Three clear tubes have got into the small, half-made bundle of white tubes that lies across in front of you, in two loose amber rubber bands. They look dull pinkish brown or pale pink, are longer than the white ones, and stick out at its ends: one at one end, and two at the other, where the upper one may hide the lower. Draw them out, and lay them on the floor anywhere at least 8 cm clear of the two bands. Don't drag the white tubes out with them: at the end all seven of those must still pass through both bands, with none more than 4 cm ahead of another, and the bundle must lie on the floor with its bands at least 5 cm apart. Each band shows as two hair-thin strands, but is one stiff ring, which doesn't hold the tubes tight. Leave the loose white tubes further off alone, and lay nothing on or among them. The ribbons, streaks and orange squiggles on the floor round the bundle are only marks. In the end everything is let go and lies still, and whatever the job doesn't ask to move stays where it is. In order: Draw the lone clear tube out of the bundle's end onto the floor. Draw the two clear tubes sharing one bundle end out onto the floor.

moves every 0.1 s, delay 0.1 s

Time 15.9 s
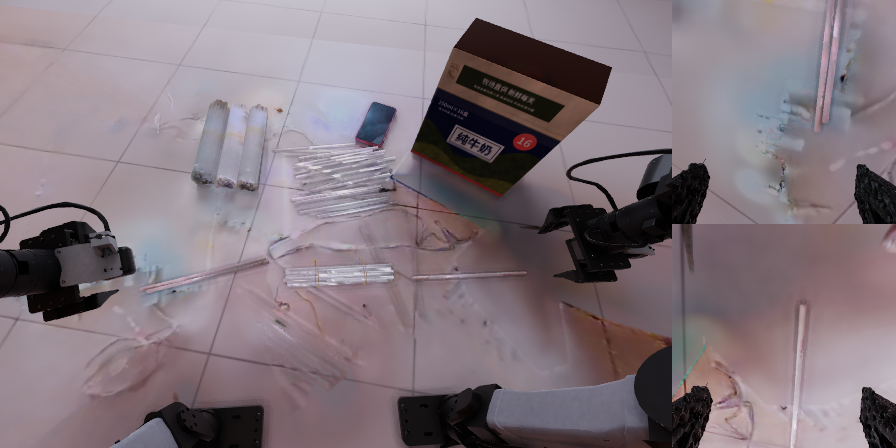C565 R607619295499600507507507401085 L406615283505595531528529408085

R499499502 L499505499495497500500
L497504500496498501500
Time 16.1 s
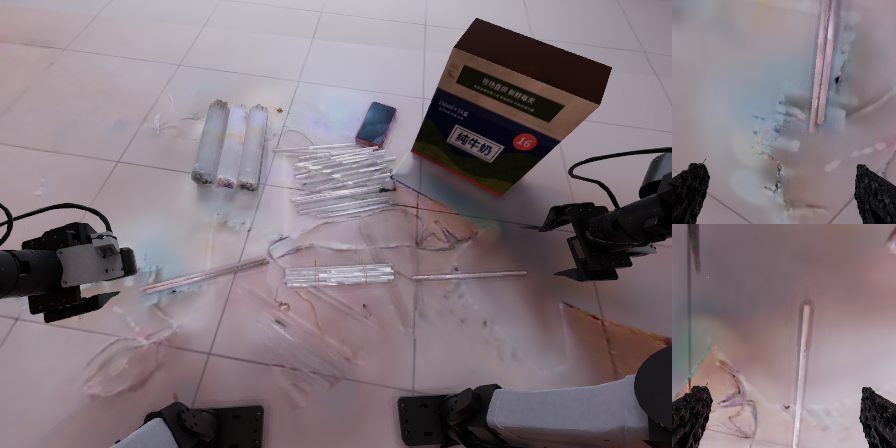C565 R607619295499600508507508401085 L406616283505595530529527408085

L497504501496498501500
L497503501497498501500
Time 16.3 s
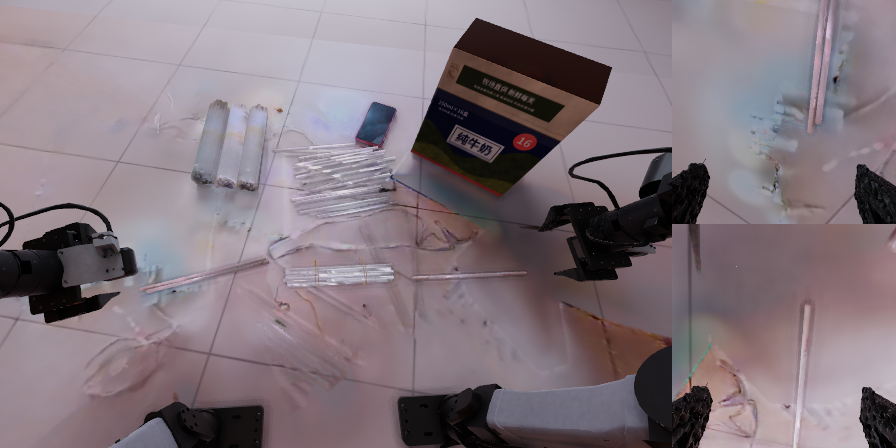C565 R607619295498600508507508401085 L406616283505596528529526408085

L498501500
hold
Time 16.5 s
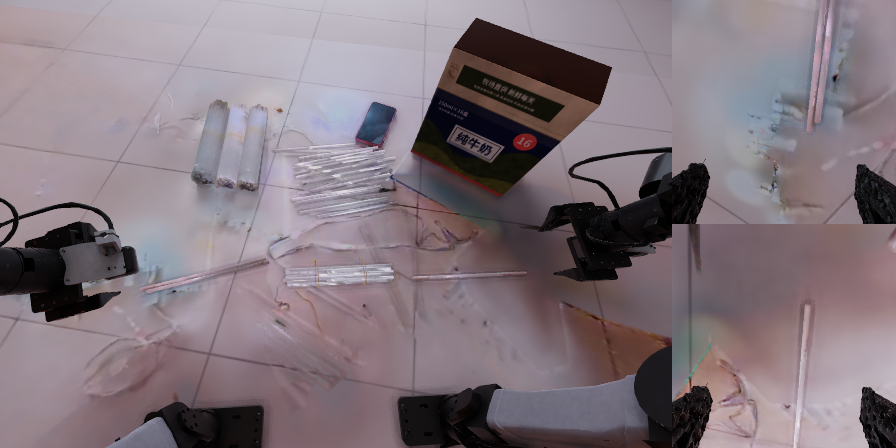C565 R607619295498600508507508401085 L406617283504596527530525408085

hold
hold
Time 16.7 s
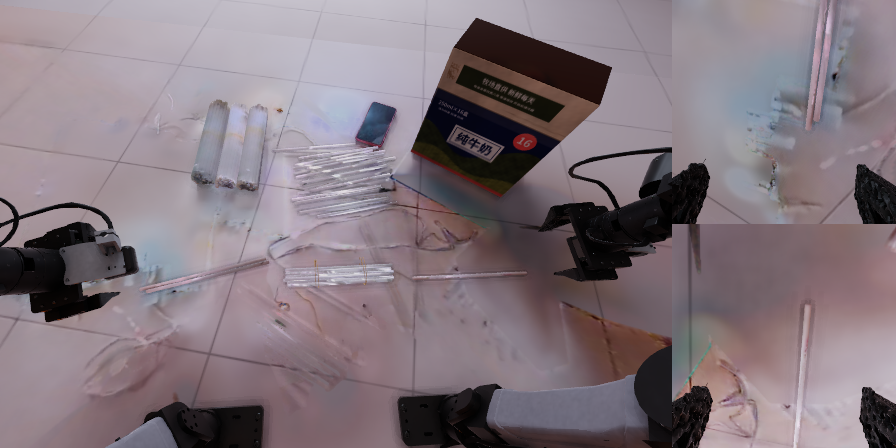C565 R607619295499600508507508401085 L406617283504596527530524408085

hold
hold
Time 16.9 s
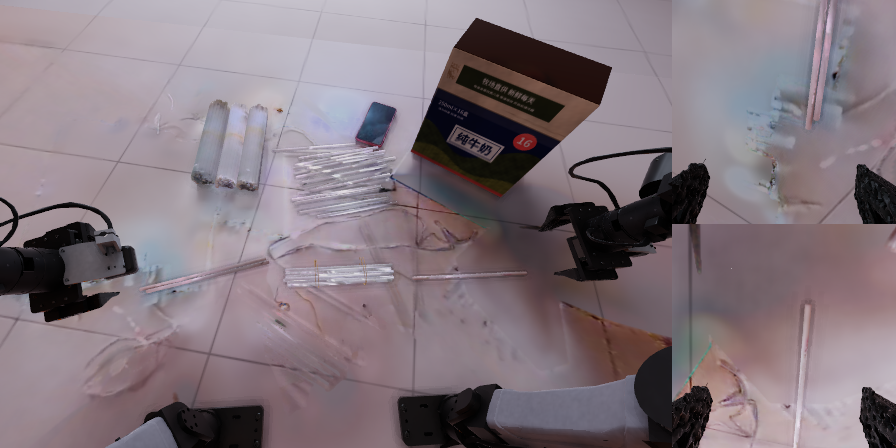C565 R607619295499600508507508401085 L406617283504596527530524408085

hold
hold
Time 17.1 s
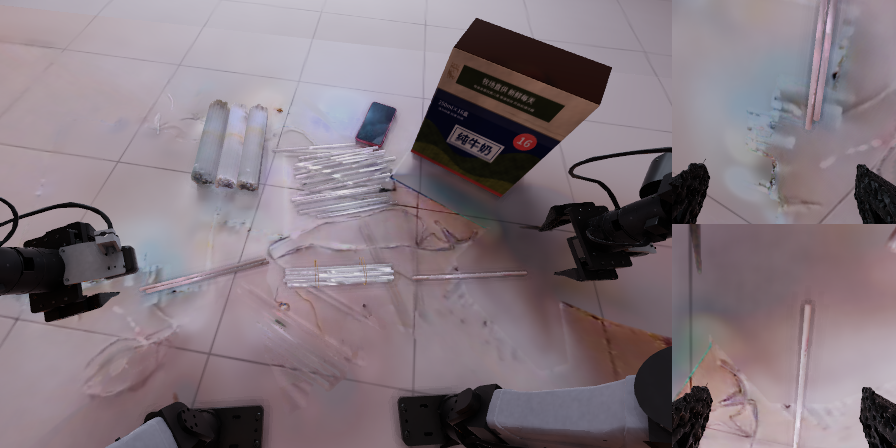C565 R607619295499600508507508401085 L406617283504596527530524408085

hold
hold
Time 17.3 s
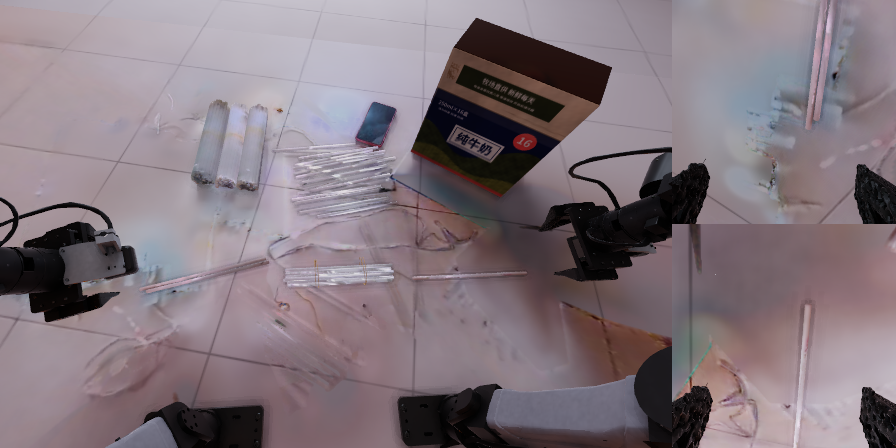C565 R607619295499600508507508401085 L406617283504596527530524408085

hold
hold
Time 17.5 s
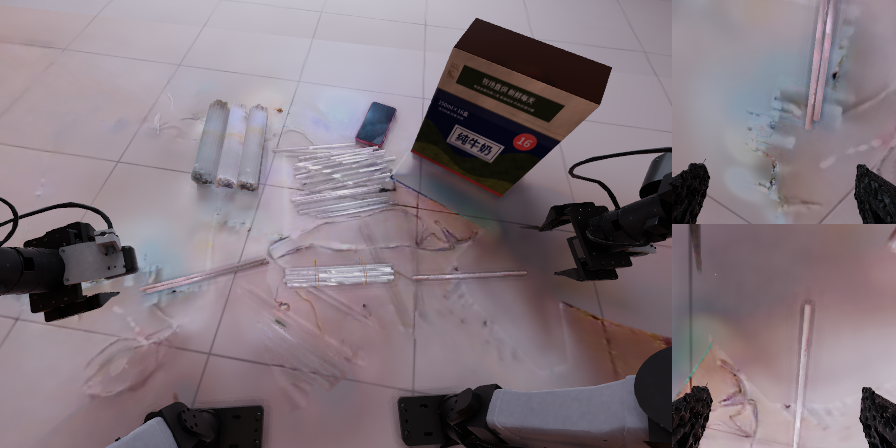C565 R607619295499600508507508401085 L406617283504596527530524408085

hold
hold
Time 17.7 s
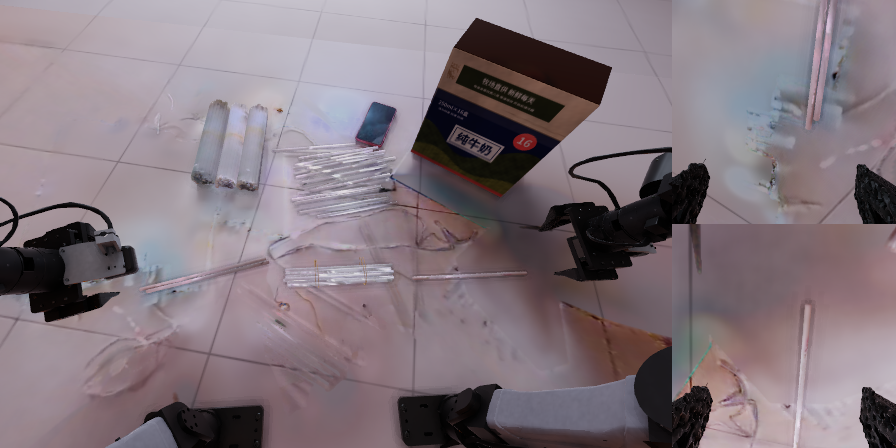C565 R607619295499600508507508401085 L406617283504596527530524408085

hold
hold
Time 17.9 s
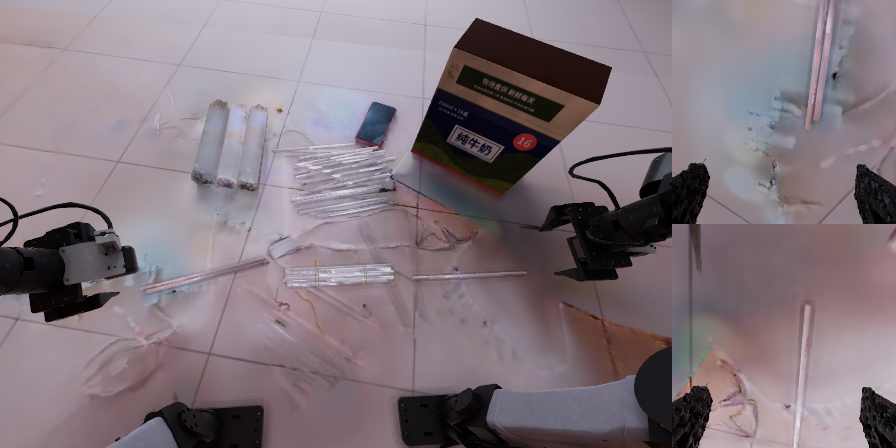C565 R607619295499600508507508401085 L406617283504596527530524408085

done
